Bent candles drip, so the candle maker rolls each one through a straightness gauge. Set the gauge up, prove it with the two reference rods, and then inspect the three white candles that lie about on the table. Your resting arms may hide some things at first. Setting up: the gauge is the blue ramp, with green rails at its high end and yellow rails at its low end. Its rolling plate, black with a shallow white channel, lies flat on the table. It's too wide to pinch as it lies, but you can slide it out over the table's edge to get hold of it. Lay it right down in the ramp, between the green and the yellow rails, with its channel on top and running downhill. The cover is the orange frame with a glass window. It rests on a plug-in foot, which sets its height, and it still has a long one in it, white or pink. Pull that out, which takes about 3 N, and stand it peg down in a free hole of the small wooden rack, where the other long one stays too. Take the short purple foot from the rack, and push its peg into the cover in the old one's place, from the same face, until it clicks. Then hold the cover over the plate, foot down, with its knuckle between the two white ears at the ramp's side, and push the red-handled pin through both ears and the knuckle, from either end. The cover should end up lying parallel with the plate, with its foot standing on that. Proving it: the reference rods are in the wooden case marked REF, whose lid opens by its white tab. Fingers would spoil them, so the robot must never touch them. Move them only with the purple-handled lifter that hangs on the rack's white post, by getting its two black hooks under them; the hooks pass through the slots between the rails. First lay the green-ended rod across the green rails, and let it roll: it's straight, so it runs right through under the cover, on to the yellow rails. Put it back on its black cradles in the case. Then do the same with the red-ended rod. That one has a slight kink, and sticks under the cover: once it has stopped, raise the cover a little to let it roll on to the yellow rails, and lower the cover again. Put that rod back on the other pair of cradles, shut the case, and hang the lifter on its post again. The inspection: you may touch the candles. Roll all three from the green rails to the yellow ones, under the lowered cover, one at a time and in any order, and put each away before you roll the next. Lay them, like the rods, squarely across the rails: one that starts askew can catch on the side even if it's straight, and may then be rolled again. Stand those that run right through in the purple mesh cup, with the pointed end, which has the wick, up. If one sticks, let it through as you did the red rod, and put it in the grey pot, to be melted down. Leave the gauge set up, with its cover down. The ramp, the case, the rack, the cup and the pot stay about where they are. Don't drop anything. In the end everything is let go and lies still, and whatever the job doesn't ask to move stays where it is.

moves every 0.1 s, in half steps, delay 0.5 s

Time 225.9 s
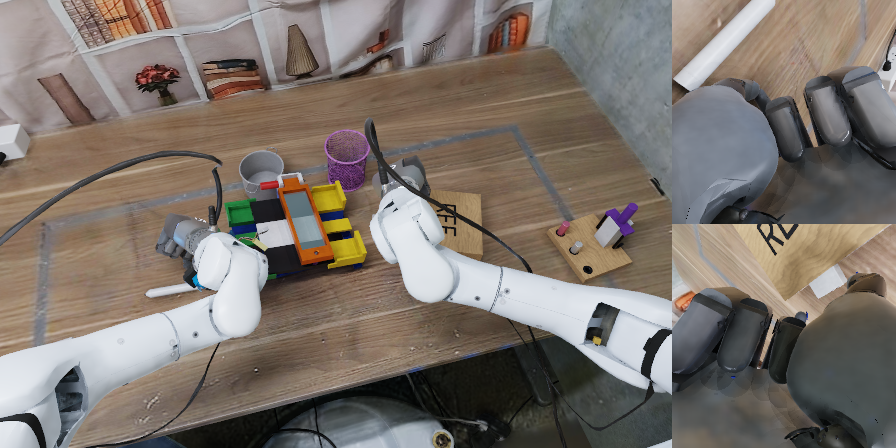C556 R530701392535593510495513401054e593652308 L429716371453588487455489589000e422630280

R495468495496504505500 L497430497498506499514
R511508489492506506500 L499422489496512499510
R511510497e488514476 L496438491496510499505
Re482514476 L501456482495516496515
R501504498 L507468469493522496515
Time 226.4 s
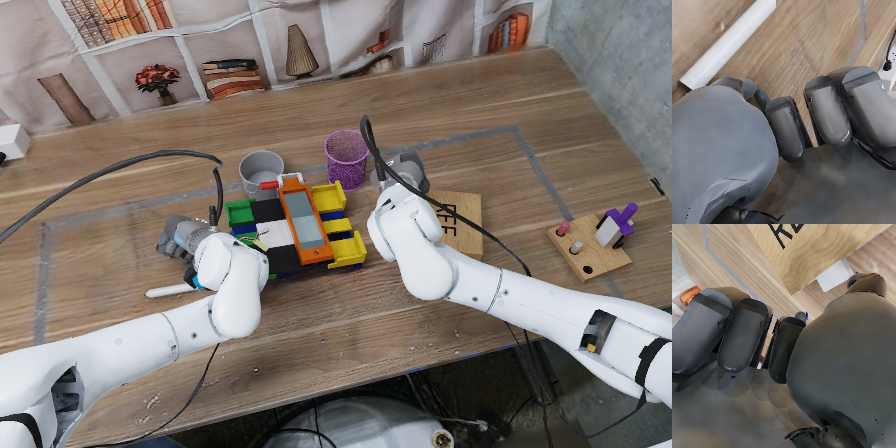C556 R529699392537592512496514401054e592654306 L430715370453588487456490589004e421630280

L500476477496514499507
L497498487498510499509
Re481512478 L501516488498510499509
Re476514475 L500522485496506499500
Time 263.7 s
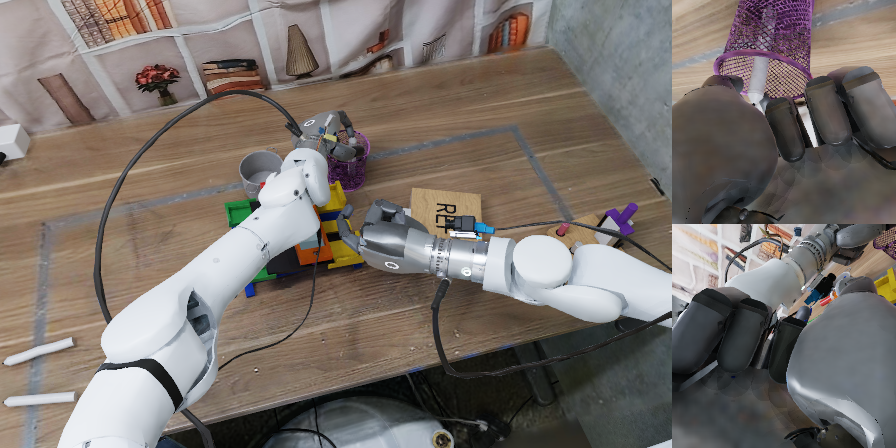C556 R510669371471514595595510528034e636627291 L508691427553579532453495588024e454631297

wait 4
L480462488498500506500
L460426478497502512500
L444430476500504516500
L440460471498506522500
L437486464495506524500
L460488478498504514500
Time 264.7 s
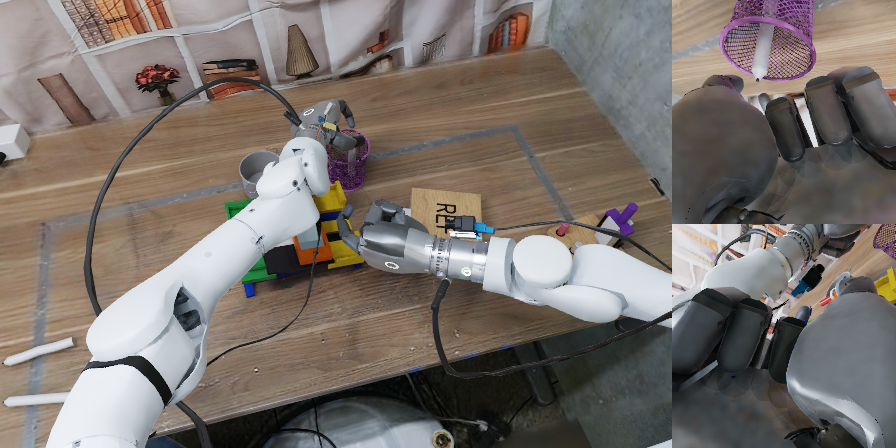C556 R510669371471514595595510528034e636627291 L508686427552579532454495588024e450629297

L460488480498504516500
L450490469496504522500
L436484468497504524500e455474483
L458486480498504514500e470486487
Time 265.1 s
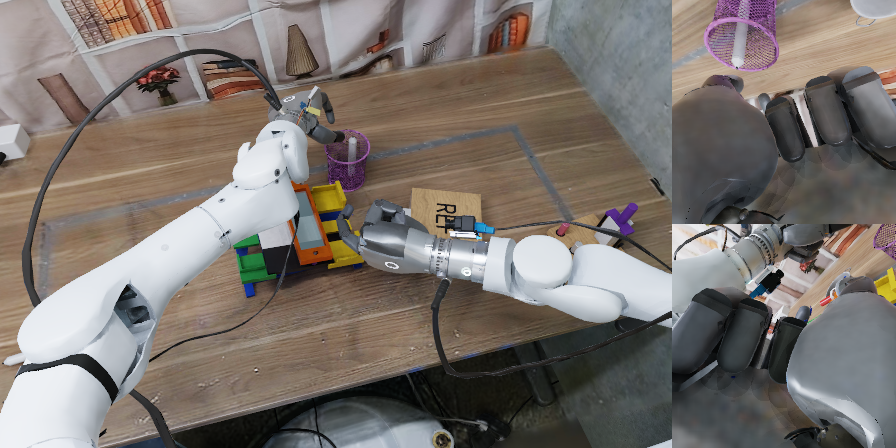C556 R510669371471514595595510528034e636627291 L497677421542586528457492590024e437623296

L460492478496502513505
L450492469495504519505
L437488466495504524500
L458488480498502516500
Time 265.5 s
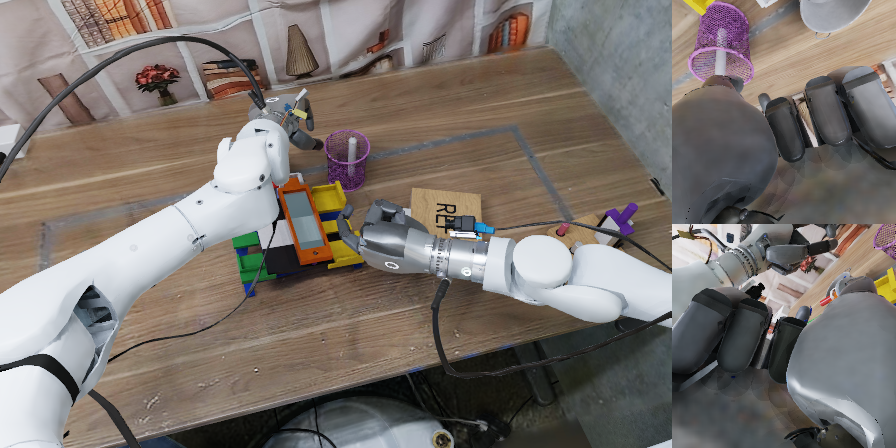C556 R510669371471514595595510528034e636627291 L487676415531592524461489591024e429618294

L460492478498502514500
L451496468495504517500
L434498463494502521500
L458494480498502514500
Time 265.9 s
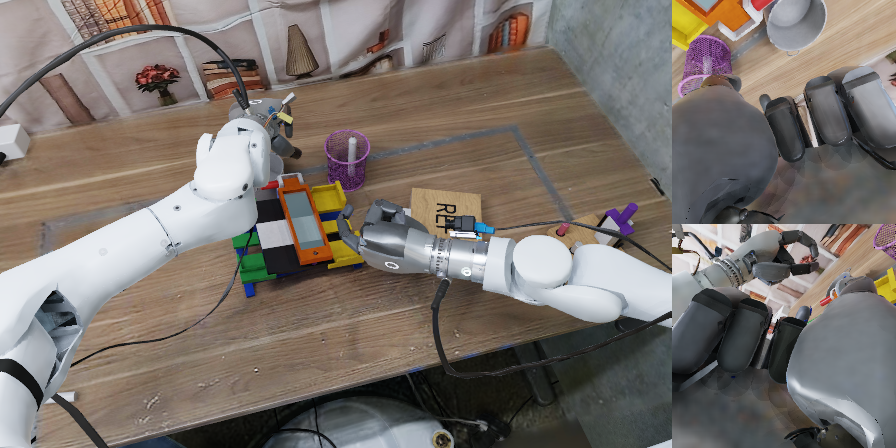C556 R510669371471514595595510528034e636627291 L477675409520596520464488593028e423614291

L463496477496502513500
L452500466493502519500
L438500462492502521500
L460496478497502512500e483494481
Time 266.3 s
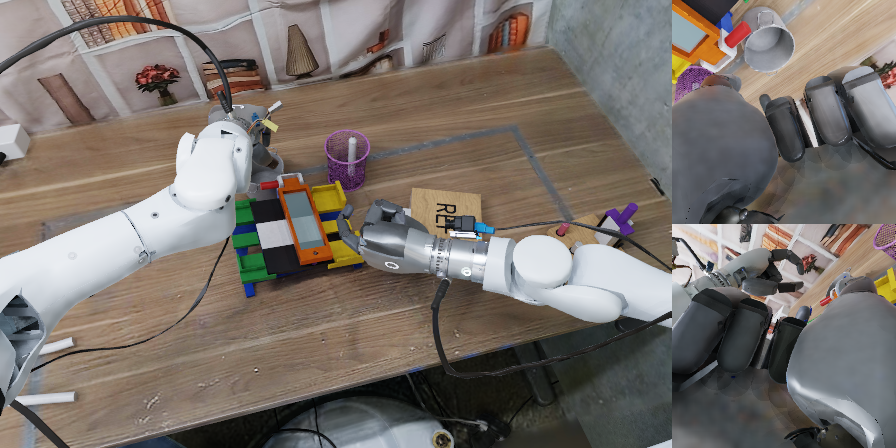C556 R510669371471514595595510528034e636627291 L467674403508598516467487594028e417608288

L461500477497500512505e485498481
L454508464494500515505
L442514457493500519500
L461502477497500512500
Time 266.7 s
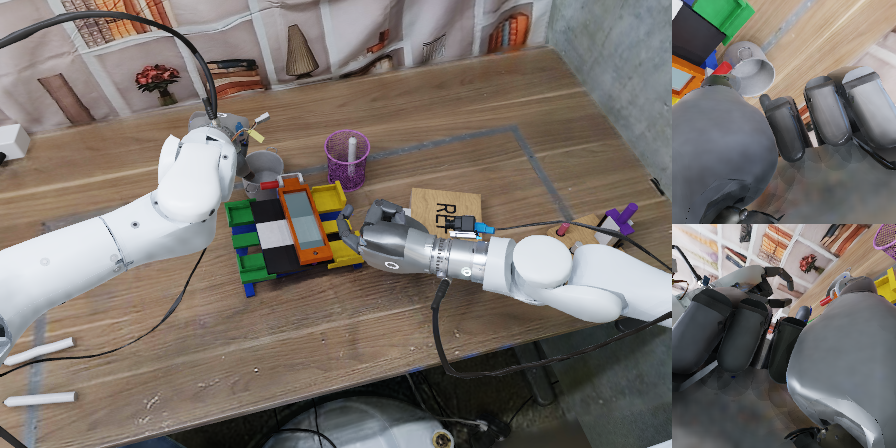C556 R510669371471514595595510528034e636627291 L459675397498599512470488594028e413604285

L463504475495500511500
L453508468494500515500
L441512458493500517500
L464508473495500511500
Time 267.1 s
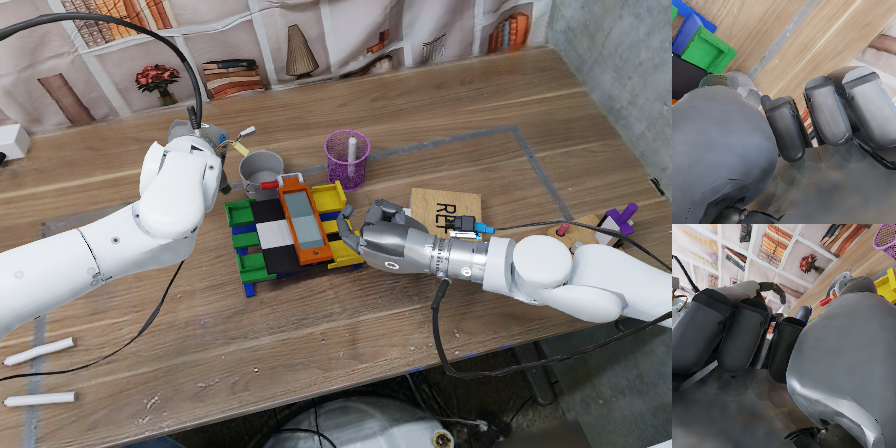C556 R510669371471514595595510528034e636627291 L448676390486599508471488595032e409601280

L464508473495500511500
L455510467494500515500
L444518457491498516500
L464512473495500511500e491506481
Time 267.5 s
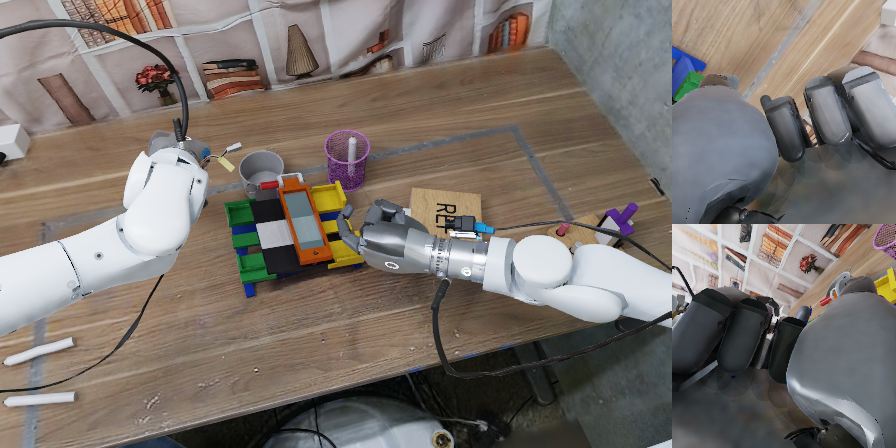C556 R510669371471514595595510528034e636627291 L438677384477597504472489595032e406599277

L466512474495500509500e489508478
L456518463495498511500
L447526452492498514500
L467518468493498509500
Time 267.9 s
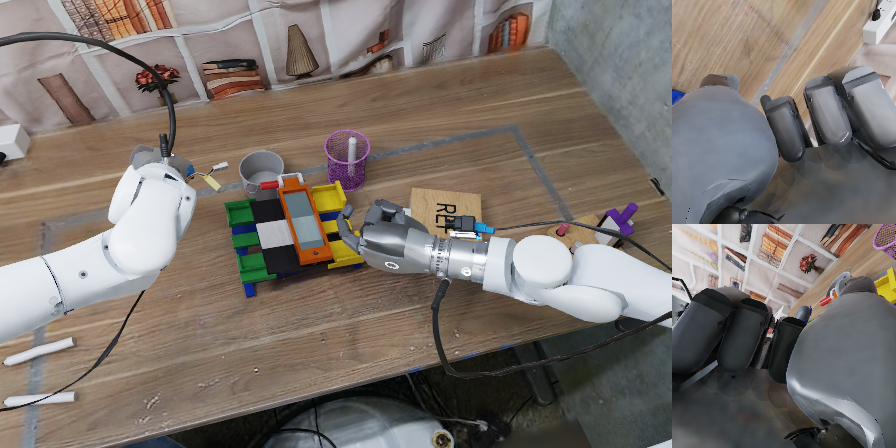C556 R510669371471514595595510528034e636627291 L429680377467594499472491596032e404597273

L468516472495498509500
L458518465494498513500
L447526452492496514500
L467516470495498509500
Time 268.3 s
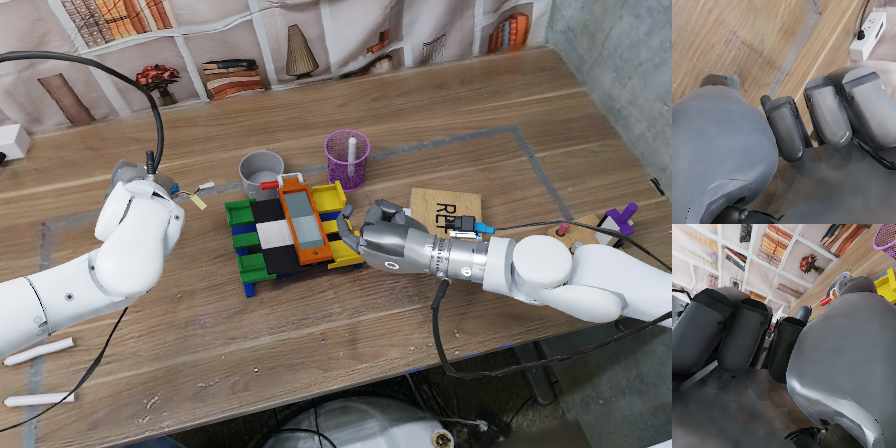C556 R510669371471514595595510528034e636627291 L422682372460592496472492596032e402598269

L469518470496498507505
L458522465495498511505
L449530452492496512500
L467520468493498509500e495514480
